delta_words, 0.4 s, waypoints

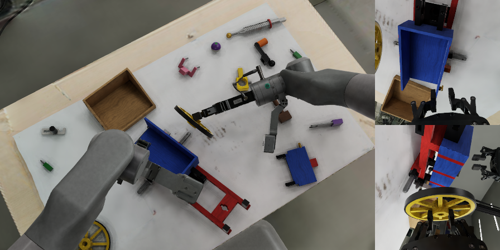R 30 952 336, -93 20 -30, -10 -94 -33, 25. L -104 893 209, 3 98 19, -42 19 -89, 21. Camera 1038, 0 95 31, 100 0 0

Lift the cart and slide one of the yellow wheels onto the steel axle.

R left 1 near 1 close 13 L right 5 down 35 away 6 tipnear 6 cw 14 tipleft 10 close 1
